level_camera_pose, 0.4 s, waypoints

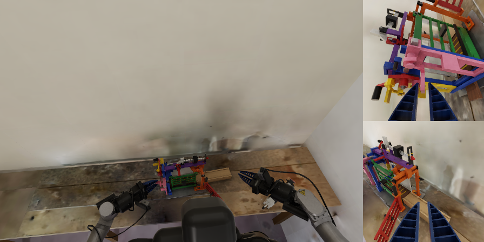R 284 933 421, -72 32 61, 64 0 76, 12. L -177 1028 423, 79 16 60, 6 94 -33, 15. Camera 1203, -2 76 65, 100 3 0
R571733355428532561564500576012 L456757356579516560506594467015

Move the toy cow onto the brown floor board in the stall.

R571733355427532561564500577012 L455757355579516560506594467013
